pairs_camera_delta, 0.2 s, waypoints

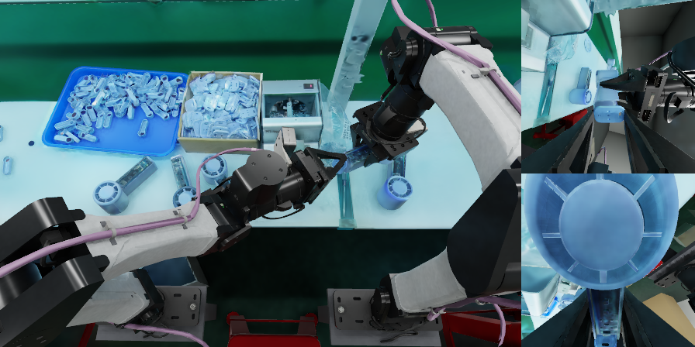R 196 -35 611, -16 49 86, 50 79 -36, 29. L 133 -14 577, 85 -33 40, 20 -50 -84, 39. Camera 704, -2 -39 -92

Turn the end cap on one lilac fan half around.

R: position x=-10 y=+5 z=-5 rotation rx=+0.0 ry=+0.4 rz=+0.3 grip=-29 | L: position x=-1 y=+2 z=+1 rotation rx=-0.2 ry=-0.2 rz=+0.0 grip=-5
